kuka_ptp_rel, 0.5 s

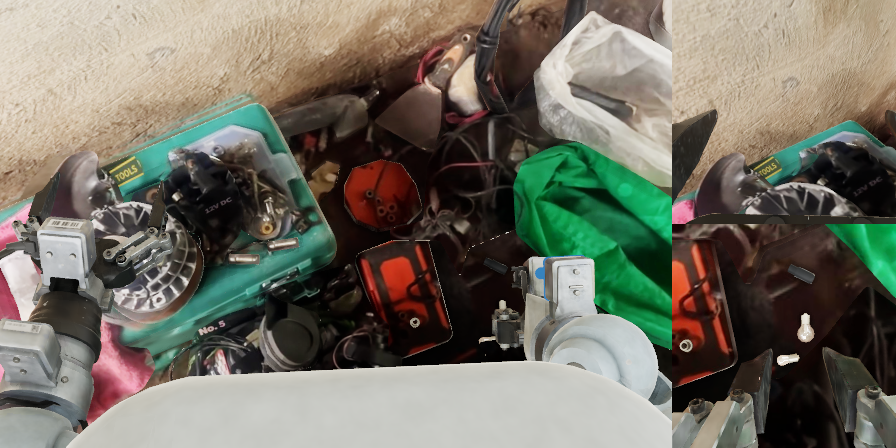R joints -80 50 4 112 69 -40 45, 314 -220 123, 38 4 -93, 0 -100 -4, 35. L joints 102 -74 -32 -127 -14 12 0, 416 210 372, 95 -15 -28, -15 -99 2, 101. Camera 73 9 1207, 32 -2 -95, -5 -100 0

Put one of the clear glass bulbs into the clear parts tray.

R: PTP_REL {A1 15.24, A2 -2.52, A3 -13.35, A4 -9.61, A5 17.20, A6 1.32, A7 7.11}
R: GRIP(33.8)
